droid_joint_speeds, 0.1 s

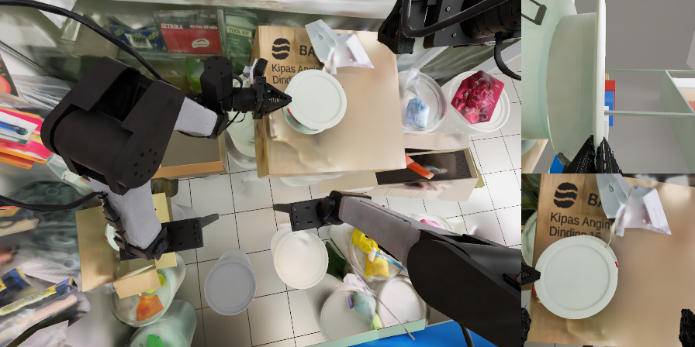R joints -15 75 102 -85 -5 -13, 267 -280 342, 54 -4 -84, -1 -100 4, 94. L joints -33 125 54 60 60 -79, 305 -148 108, -7 -99 -8, -3 -8 100, 3. Camera 57 -4 568, 14 -10 -98, -15 -99 8

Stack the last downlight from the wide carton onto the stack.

[0.00, 0.00, 0.00, 0.00, 0.00, 0.00, 0.00, -0.01, 0.00, -0.01, 0.01, 0.00, -0.02, 1.00]
